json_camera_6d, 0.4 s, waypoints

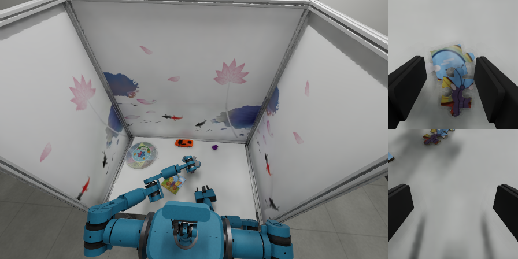R 62 457 1234, -14 -18 97, 99 -12 12, 72. L -5 300 1376, 12 34 93, 92 31 -24, 45. Camera 1294, 1 -65 -76
{"right": {"position": [0.062, 0.457, 1.234], "rotation": [-0.100, -0.976, -0.194, 0.985, -0.124, 0.116], "gripper": 0.072}, "left": {"position": [-0.005, 0.300, 1.376], "rotation": [0.371, -0.887, 0.275, 0.920, 0.312, -0.236], "gripper": 0.045}}

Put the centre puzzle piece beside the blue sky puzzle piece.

{"right": {"position": [0.062, 0.458, 1.234], "rotation": [-0.100, -0.976, -0.194, 0.985, -0.124, 0.116], "gripper": 0.072}, "left": {"position": [-0.006, 0.315, 1.388], "rotation": [0.486, -0.846, 0.217, 0.857, 0.415, -0.305], "gripper": 0.044}}
